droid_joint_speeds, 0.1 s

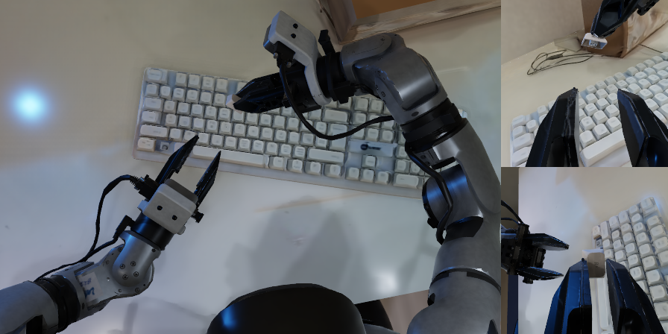R joints -60 -32 23 24 44 58 58, 326 -5 121, 3 91 -42, 76 -30 -57, 13. L joints -55 69 -103 -13 -39 -39 36, 276 55 95, 74 -66 -8, -66 -72 -19, 29. Camera 107 27 953, 16 -3 -99, -18 -98 0

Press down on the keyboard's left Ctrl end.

[-0.35, 0.04, 0.29, 0.30, -0.32, -0.22, 0.10, 1.00, 0.01, 0.13, -0.09, 0.05, -0.64, -0.23, -0.50, 0.66]
